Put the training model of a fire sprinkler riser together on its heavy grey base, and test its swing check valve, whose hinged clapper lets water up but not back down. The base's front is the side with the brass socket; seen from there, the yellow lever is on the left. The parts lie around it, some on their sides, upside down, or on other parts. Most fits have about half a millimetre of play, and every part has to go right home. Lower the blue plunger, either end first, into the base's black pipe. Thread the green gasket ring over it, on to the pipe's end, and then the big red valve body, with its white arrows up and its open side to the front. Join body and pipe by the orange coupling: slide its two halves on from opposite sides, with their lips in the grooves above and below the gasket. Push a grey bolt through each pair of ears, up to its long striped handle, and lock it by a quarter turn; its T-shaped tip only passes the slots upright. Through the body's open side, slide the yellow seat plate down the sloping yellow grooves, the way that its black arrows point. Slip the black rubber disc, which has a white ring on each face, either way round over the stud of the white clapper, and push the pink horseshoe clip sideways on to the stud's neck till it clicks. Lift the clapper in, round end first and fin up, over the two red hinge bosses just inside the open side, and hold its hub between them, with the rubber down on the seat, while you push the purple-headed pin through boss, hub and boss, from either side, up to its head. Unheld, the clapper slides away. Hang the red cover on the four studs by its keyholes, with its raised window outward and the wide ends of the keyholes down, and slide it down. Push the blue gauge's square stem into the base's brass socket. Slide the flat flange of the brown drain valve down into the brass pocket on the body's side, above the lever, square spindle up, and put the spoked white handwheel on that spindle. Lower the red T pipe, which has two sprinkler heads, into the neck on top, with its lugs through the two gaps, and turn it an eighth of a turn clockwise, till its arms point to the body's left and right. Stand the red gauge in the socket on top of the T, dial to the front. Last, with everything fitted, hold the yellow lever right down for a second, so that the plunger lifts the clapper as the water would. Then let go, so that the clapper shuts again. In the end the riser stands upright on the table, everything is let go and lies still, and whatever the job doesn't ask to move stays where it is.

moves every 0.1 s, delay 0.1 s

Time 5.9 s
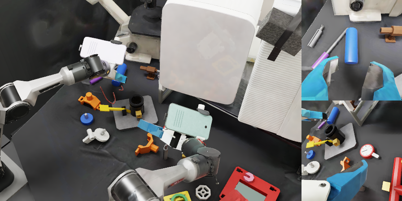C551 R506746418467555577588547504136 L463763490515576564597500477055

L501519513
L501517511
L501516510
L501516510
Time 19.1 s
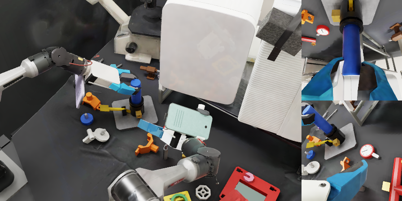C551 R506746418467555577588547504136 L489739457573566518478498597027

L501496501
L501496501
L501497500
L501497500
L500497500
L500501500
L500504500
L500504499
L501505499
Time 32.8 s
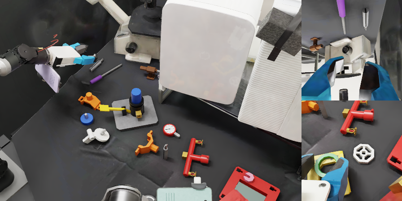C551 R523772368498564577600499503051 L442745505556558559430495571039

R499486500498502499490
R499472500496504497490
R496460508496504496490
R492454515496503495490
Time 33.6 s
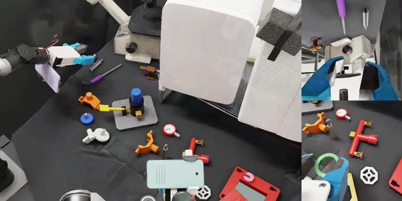C551 R515753381498567574600498505051 L442745505556558559430495571039

R495480533500501498490
R497481533501501497490
R496480535501501497490
R496481536501500497490
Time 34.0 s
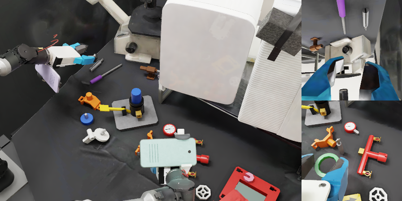C551 R510748393495567574600499508051 L442745505556558559430495571039

R496482537
R495483538501501498490
R496483539501501498490
R501487528
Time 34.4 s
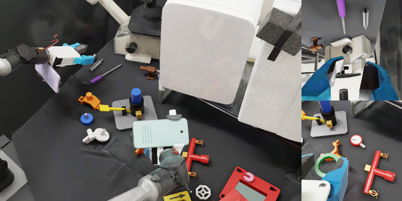C551 R504744403492567574599500511051 L442745505556558559430495571039

R500487529502501498490
R497486534
R495483540502500498490
R500486531502501498490
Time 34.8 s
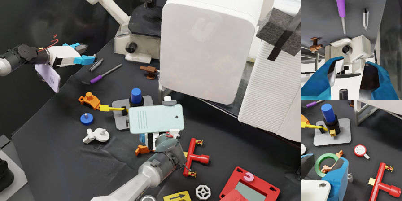C551 R500740414489567573599501514051 L442745505556558559430495571039

R500486531503501497490
R496485536503500497490
R494483542503500497490
R498485532503501498490
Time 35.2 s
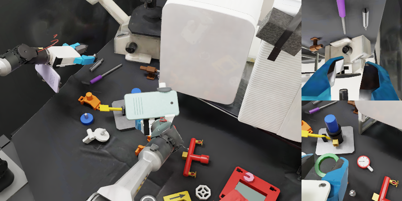C551 R497738422487567573599501516051 L442745505556558559430495571039

R498485533503501498490
R496485537503500498490
R494483543504500498490
R497485533504501498490
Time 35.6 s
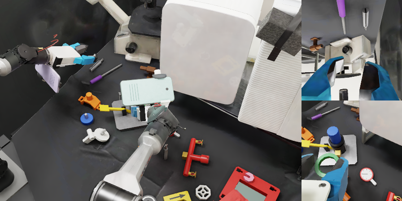C551 R492736434485567572598502519051 L442745505556558559430495571039

R497486534504501498490
R495485538504500498490
R492484545504499498490
R495486534504500498490
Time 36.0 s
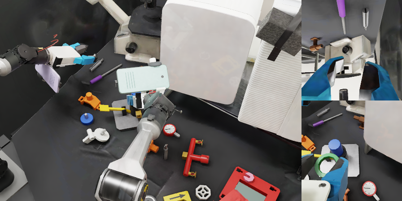C551 R489735443483567572598502521051 L442745505556558559430495571039

R495492531504500499490
R494497529503499499490
R495498531504499499490
R495497528504499499490
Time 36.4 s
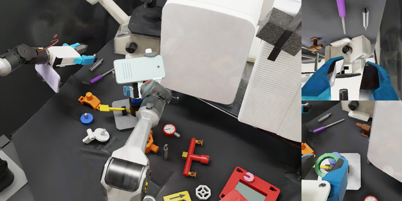C551 R485736453481567572597503524051 L442745505556558559430495571039

R498494524504500498490
R501494518505501498490
R503496513505502498490
R506498510505502498490
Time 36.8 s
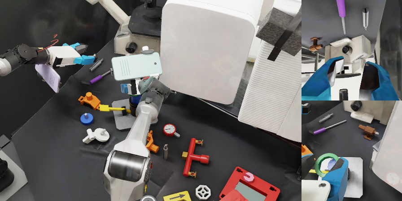C551 R484738457480567572597503525051 L442745505556558559430495571039

R506500509504502499490
R505500508504502499490
R505500508504502499490
R506500508504502499490
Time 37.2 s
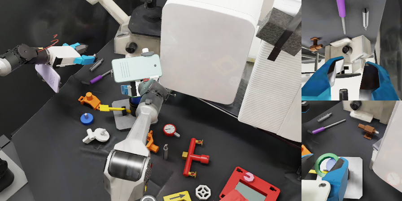C551 R484741457480567572597503525051 L442745505556558559430495571039

R506497508504502499490
R505495508503502499490
R505495507503501499490
R505495506503502498490
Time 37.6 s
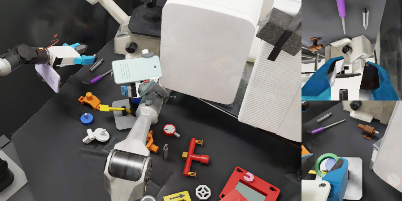C551 R484741458480566572597502525051 L442745505556558559430495571039

R505494506503501498490
R505495506503502499490
R505495505502501498490
R504495504
R502496503
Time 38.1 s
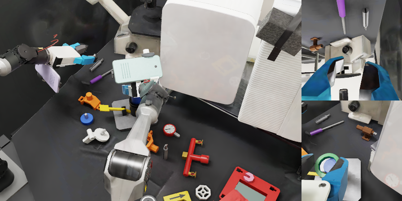C551 R485741459481565573597501524051 L442745505556558559430495571039

R502496502
R501496502
R501498501
hold
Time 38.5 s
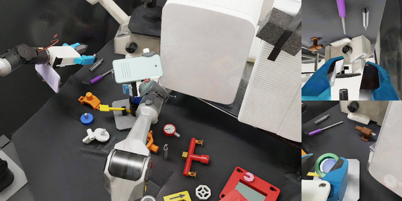C551 R485741459481565574597500524051 L442745505556558559430495571039

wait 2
R500499500502500500490
R501499500
R501501500
R499501499
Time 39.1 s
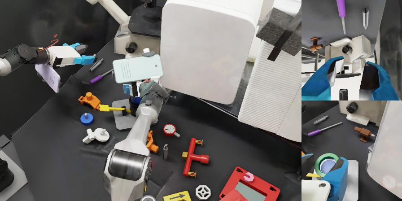C551 R485741460482564575597499524051 L442745505556558559430495571039

R499502499
R499503499
R499503499
R499503499
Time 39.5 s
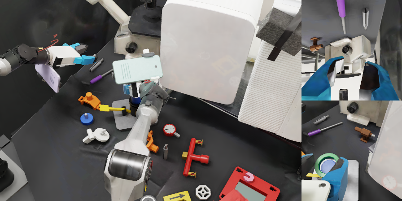C551 R485742460482564575597499524051 L442745505556558559430495571039

R499502499
R500502500
R500502499
R500502498
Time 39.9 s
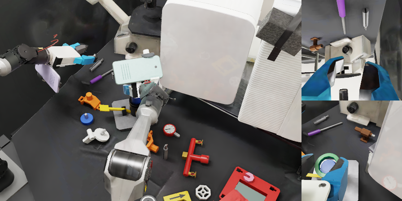C551 R485742460482564575597499525051 L442745505556558559430495571039

R500503497
R500503497
R499502497
R499501498
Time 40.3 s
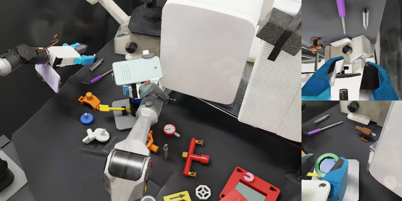C551 R485743460481564575597499525051 L442745505556558559430495571039

R498500499
R497499499
R498499500
R499499501
R500499501
R501499501
hold
R502500501
R500500500
hold
R499503500
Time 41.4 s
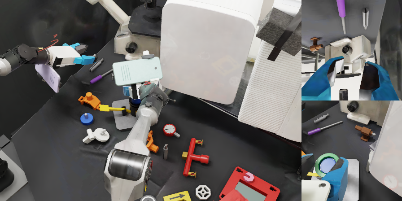C551 R485743460482564575597499524051 L442745505556558559430495571039

R499506500
R499507499
R500509499
R500510500
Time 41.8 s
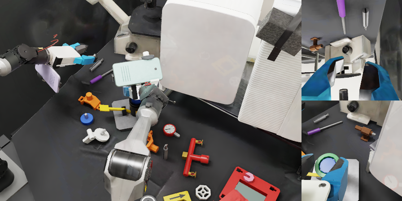C551 R485744460482564575597499524051 L442745505556558559430495571039

R500508500
R500510500
R500512499
R500511499
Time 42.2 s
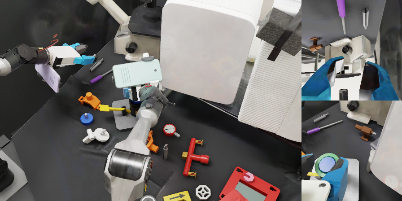C551 R485745460481563575597499525051 L442745505556558559430495571039

R500511500
R499512500
R499510499
R500511499
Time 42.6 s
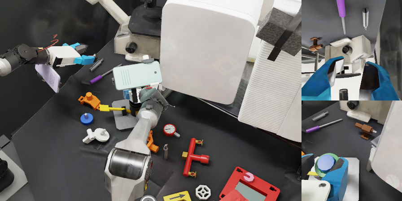C551 R485748460481563575597499525051 L442745505556558559430495571039

R500512499
R500511499
R500511500
R500512500
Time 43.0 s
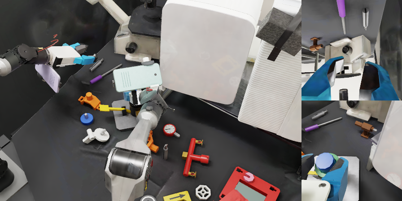C551 R485750460482563575597499525051 L442745505556558559430495571039

R500510499
R501511499
R501512500
R500511500
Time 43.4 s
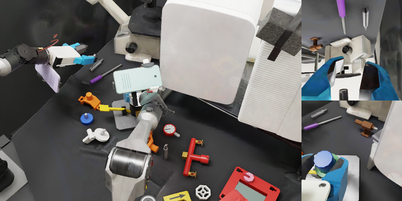C551 R485752460481563575597499525051 L442745505556558559430495571039

R500510499
R500509498
R501508498
R500506498
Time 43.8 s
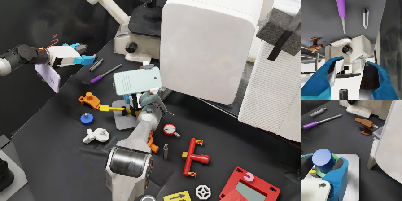C551 R485754460481563575597499525051 L442745505556558559430495571039

R500505498
R499505498
R499505498
R500505498
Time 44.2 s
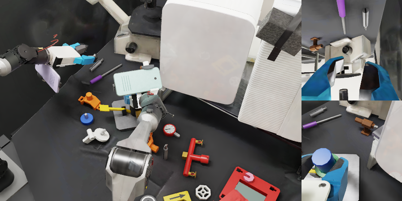C551 R485754460482563576597499525051 L442745505556558559430495571039

R500500500500500500490
hold
hold
hold
R501500500500500500516
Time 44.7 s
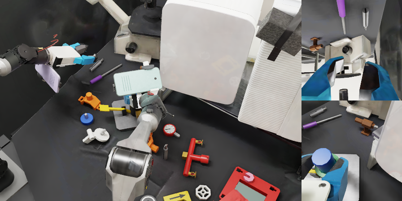C551 R485754460481563576597499525051 L442745505556558559430495571039

R501500500500500500516
R500501500500500500513
hold
hold
